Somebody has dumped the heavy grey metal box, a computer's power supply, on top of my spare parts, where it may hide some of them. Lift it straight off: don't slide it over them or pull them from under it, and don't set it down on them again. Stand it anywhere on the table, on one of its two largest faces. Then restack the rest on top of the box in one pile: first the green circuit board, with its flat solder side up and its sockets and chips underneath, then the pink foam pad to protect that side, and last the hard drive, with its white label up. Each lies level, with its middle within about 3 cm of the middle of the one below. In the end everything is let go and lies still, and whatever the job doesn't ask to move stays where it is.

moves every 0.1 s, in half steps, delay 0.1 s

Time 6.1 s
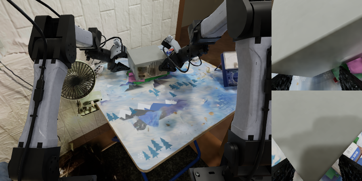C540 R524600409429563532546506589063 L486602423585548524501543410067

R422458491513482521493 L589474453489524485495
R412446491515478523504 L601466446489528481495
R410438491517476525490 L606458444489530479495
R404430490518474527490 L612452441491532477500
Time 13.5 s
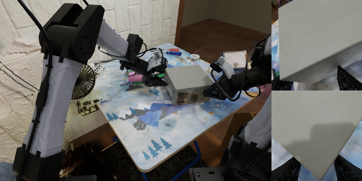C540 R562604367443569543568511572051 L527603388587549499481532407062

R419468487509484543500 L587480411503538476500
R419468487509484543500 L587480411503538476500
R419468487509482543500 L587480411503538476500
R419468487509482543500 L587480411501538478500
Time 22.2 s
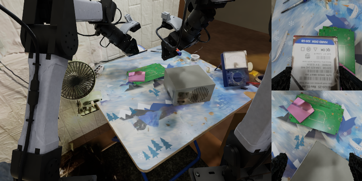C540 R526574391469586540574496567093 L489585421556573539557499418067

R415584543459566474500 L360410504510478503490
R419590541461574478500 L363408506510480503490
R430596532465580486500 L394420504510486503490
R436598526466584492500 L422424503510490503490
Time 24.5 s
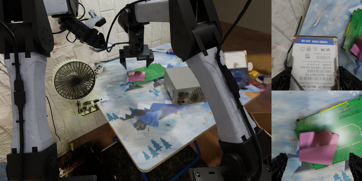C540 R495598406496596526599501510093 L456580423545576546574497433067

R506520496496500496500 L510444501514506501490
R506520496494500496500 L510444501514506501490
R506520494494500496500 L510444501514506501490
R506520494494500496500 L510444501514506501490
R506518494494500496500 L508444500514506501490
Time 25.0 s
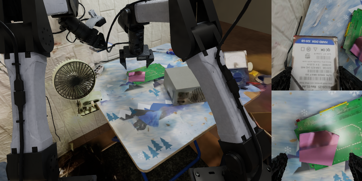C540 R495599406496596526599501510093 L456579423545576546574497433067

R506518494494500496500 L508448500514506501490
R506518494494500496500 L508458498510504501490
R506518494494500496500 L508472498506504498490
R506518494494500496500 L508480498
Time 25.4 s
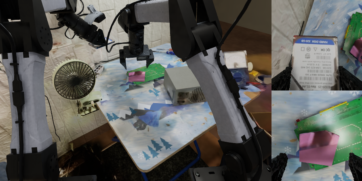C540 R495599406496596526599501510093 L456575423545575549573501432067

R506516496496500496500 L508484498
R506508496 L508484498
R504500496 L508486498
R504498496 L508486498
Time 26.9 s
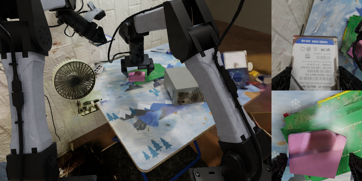C540 R496609404499597523599499510093 L456572423546573550572501431067

R501526488494500498500 L500504500
R501520490 L500504500
R500520492496500498462 L500504500
R501520490496500498462
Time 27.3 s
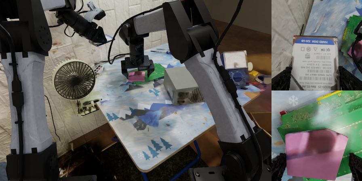C540 R497610404499597522599499510075 L456572423546574550572501431067

R501520490496500500480
R505520490494500498484
R505520490494500498484
R505520490494500498484
R505520490
R505520490
R502492494498500500490
R500464498502500502490
R496422498506500504490
R492380500510498507490
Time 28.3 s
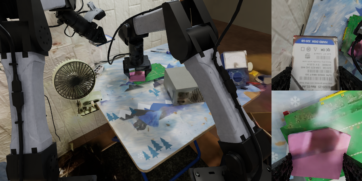C540 R496610404499597522599498510072 L456572423546573550572501431067

R482374463512494509490
R472378428514490509490
R468402390512486509490
R463416386515484511490
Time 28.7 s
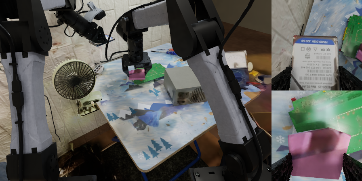C540 R495602392500598519599497515072 L456572423546573550572501431067

R464442396515486511490
R465460408515488513490
R466482424515492513490
R468496432515494513490
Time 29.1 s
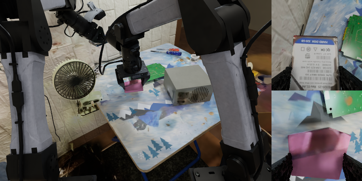C540 R492603374500599517597496524072 L456572423546573550572501431067

R471496454517496513490
R471492474517498513490
R474470500519502515490
R477454517519502517490
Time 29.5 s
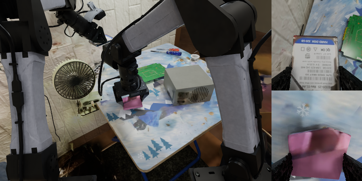C540 R491611361501599515596495528072 L456572423546573550572501431067

R481448523519502517490
R485446519517502515490
R487446517515502513490
R489446517515502513490
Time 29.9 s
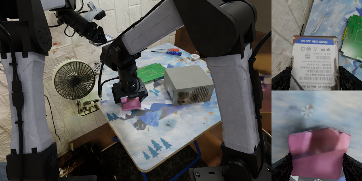C540 R489612362499599517596496528072 L456572423546573550572501431067

R489446515515502513490
R489446515515502513490
R489446515513502511490
R489446515513502511490
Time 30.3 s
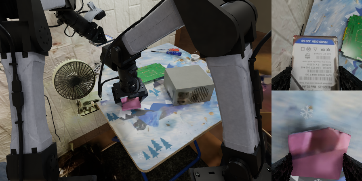C540 R489612362499598518596496527072 L456572423546573550572501431067

R489446515513502511490
R487446515513500513490
R487446515513500513490
R487448515513500511490
R487446515513500511490
R487446515513500513490
R487446515513500513490
R487446515513500511490
R487446515513500511490
R487446515513500511490
R487446515513500513490
R487446515513500513490
R489450513511500511490
R489458513512500509490
R491462512510500509490
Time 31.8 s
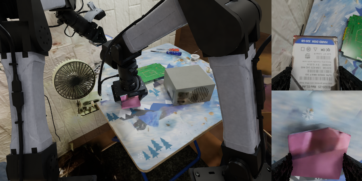C540 R489610362498598519596497527072 L456572423546573550572501431067

R491462512510500509490
R491476510510500509490
R494490506509500511490
R496500504509500511490
R496504502507500510490
R489494509509500511490
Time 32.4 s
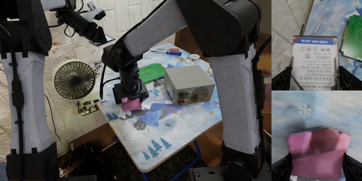C540 R491614361498598519596497527072 L456572423546573550572501431067

R485492513509500511490
R489494509508500508490
R492498506506500508490
R494496504506500506490
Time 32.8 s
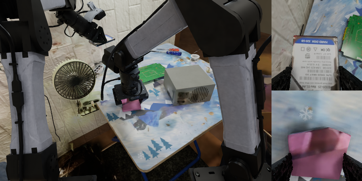C540 R489614363496598521596498527072 L456572423546573550572501431067

R496496502504500506490
R498496500502500504517
R498496500502500504517
R498496500502500504513
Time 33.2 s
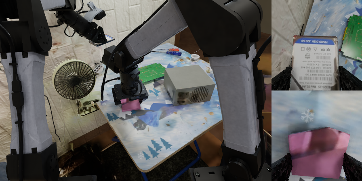C540 R489614363495597522596499527080 L456572423546573550572501431067

hold
hold
hold
hold
hold
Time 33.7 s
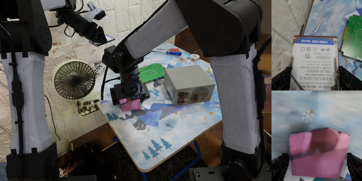C540 R489614363494597523596499527087 L456572423546574550572501431067

R500470498
R502444498
R510398509504498504500
R515354521508496504500
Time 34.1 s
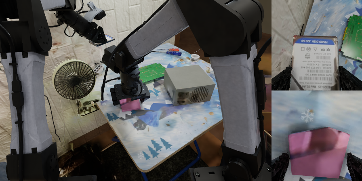C540 R489613363495597522596499527087 L456572423546574550572501431067

R516360537522478505500
R527394544530460502500
R542442541539444492486
R544472543547434483486
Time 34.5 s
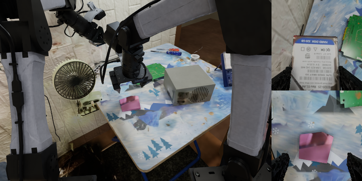C540 R491596366488595530593500537084 L456572423546574550572501431067

R533474556559428481478
R520460573569426482485
R513448583575426478477
R509442589580430475484
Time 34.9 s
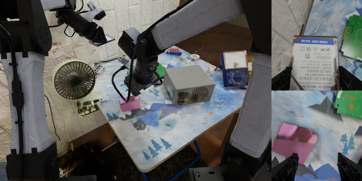C540 R499600368486589542575482564056 L456572423546574550572501431067

R509448589578432469478
R511452587578436463485
R515454587579440457486
R515454585581444453492
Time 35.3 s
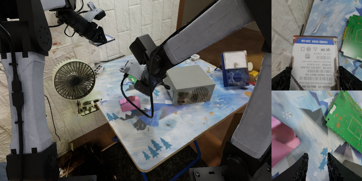C540 R503602376482578560544452576029 L456572423546574550572501431067

R513456585577450450500
R513464583575456448500
R512474575565464452500
R510478567559472457500
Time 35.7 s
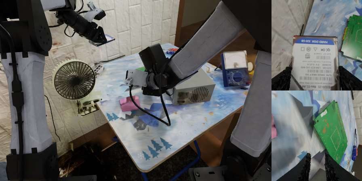C540 R507604384481562576505423564024 L456572423546574550572501431067

R502486560548480471500
R499498554539488482500
R497506544531494492500
R500506538524498499500
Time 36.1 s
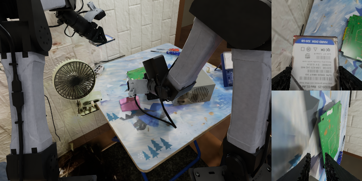C540 R507608388481555581488416554024 L456572423546574549572501431067

R500490534520500503500
R500478530518502505500
R501478522514502503500
R501480520512502503500
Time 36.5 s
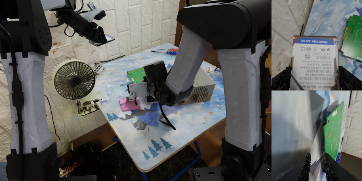C540 R507611390480551584487414549023 L456572423546574549572501431067

R503482520510502503500
R503484518510502503500
R503486518508502502500
R503486518508502502500
R503486518508502502500
R503486518508502502500
R503486518508502502500
R503486518508502502500
R503486518508502502500
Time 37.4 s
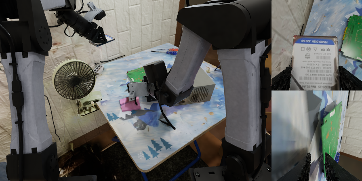C540 R507610390480550584487413548023 L456572423546574549572501431067

R501486516508502502500
R499486514508500502500
R495488510506500502500
R498488508
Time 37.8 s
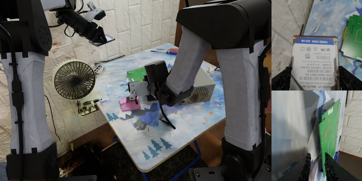C540 R508610391481548585488412547023 L456572423546574549572501431067

R498492508
R498492508
R498492506
R498492506
R498492506
R498492506
R498492506
R498492506
R497498512
R497502516
R494502526504500502500
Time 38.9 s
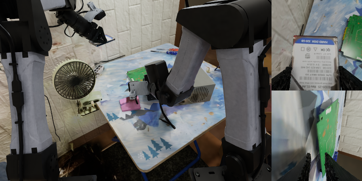C540 R508609392481548586488412546023 L456572423546574549572501431067

R492500532506500502500
R490496537508498502500
R490492539506498502500
R490492535504496502500
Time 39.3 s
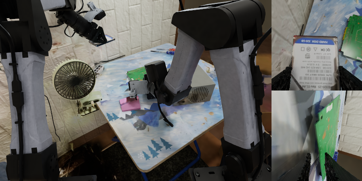C540 R508611396482546587489411545023 L456572423546574549572501431067

R488492531
R487498523
R487504519
R487502511
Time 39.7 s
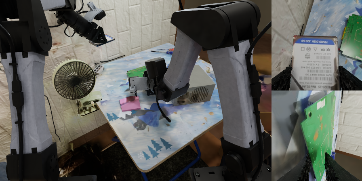C540 R508609401483544588489410542023 L456572423546574549572501431067

R490502507
R490494505502496502491
R488486507506496504491
R487474509514496507489
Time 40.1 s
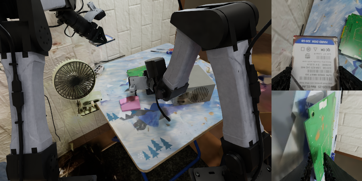C540 R508610402482544588489410542015 L456572423546574549572501431067

R485462513521496509493
R485450515529496510494
R487444515533496510500
R489450511533496510494
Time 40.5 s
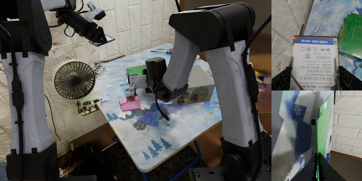C540 R507606404480536591491407535005 L456572423546574549572501431067

R494458508529498510500
R496472502522498507500
R498478498514498505500
R498460498512500505500
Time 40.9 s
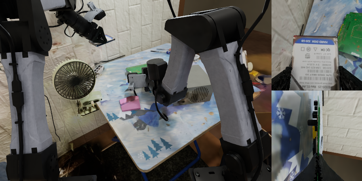C540 R506603405479526594493403525002 L456572423546574549572501431067

R498444500510500505498
R498424498510500505498
R498402498510500505498
R498394498512500507498
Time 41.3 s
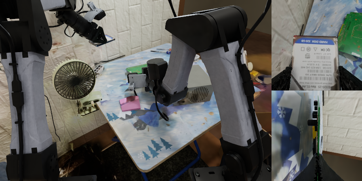C540 R506602405479527594492404526002 L456572423546574549572501431067

R498396500512500507498
R498426498510500505498
R498450498506500502498
R498460500506500502498
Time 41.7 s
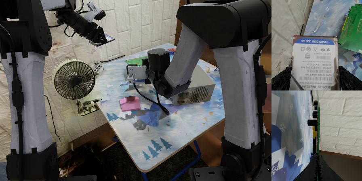C540 R506593405479525594493403524002 L456572423546574549572501431067

R498456500508500504498
R496450502512500507498
R496446502512500507498
R496446502514500507498
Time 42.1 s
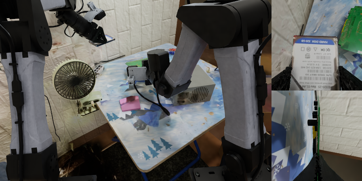C540 R506595404479527594492404526002 L456572423546574549572501431067

R496446502514500507498
R496444502514500507498
R496444502514500507498
R496444502514500507498
R496444502514500507498
R496444502514500507498
R496450502512500507498
R496462502510500507498
R496480500506500504498
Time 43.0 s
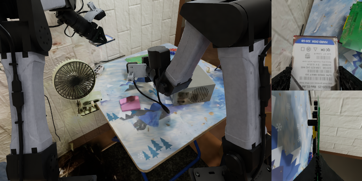C540 R506590405479523595494403522002 L456572423546574549572501431067

R496490500
R496492500
R496492500
R496490500
R496492500
R496492500
R496490500
R496492500
R496492500
R496474498
R496456494506498504498
R499430486506500504498
R501416480
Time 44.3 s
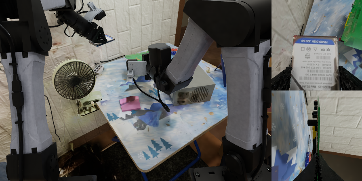C540 R506585405478521595495402520002 L456572423546574549572501431067

R522430461500512500498
R539454444496522498498
R554490429490532493498
R565512424486538493498
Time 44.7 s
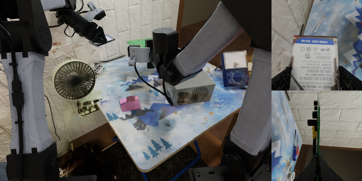C540 R510570399484515598498401514002 L456572423546574549572501431067

R573520424486542495498
R581516425490544497498
R583516425492544500498
R583518423494544500498
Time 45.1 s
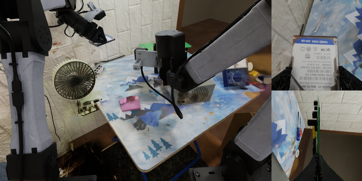C540 R521568387503517598498402517002 L456572423546574549572501431067

R581522421496544502498
R581526421496542500498
R572536430496538500498
R564544440496534498498
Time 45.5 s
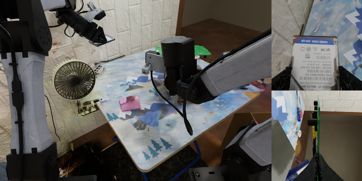C540 R534568374523516596503401515002 L456572423546574549572501431067

R540556460494524498498
R521560477492514496498
R509544488494508498498
R500532496
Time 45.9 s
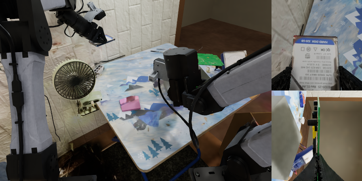C540 R539573370532517593503401517002 L456572423546574549572501431067

R498520496
R498518496
R498520496
R498522496
